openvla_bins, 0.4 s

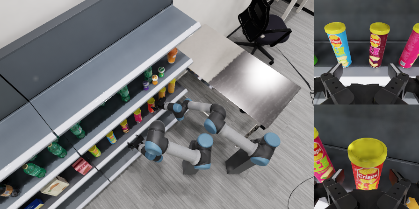R -30 -9 2145, -75 -14 65, 49 -78 39, 85. L -216 300 1938, -60 -33 73, 72 -61 31, 85. Camera 2080, 0 -46 -89

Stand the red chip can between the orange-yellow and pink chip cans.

194 152 93 128 128 128 254 128 128 128 128 128 128 255
